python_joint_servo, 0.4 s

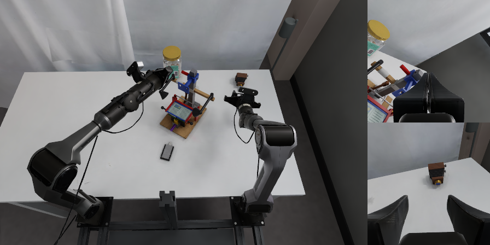R joints -17 111 -50 8 -31 4, 496 -315 114, 91 -7 -41, -14 -98 -16, 55. L joints -27 92 -75 -42 1 -14, 422 8 350, 80 -55 -22, -17 -57 81, 0. Camera -142 -38 951, 50 -1 -87, -1 -100 1
right.servo_j([-0.294, 1.933, -0.870, 0.140, -0.541, 0.063])
right.gripper.move(0.055)
left.servo_j([-0.468, 1.605, -1.303, -0.737, 0.018, -0.239])
left.gripper.move(0.000)

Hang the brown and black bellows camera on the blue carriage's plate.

right.servo_j([-0.357, 2.157, -1.136, 0.095, -0.449, -0.046])
right.gripper.move(0.056)
left.servo_j([-0.594, 1.510, -1.105, -0.496, -0.321, -0.323])
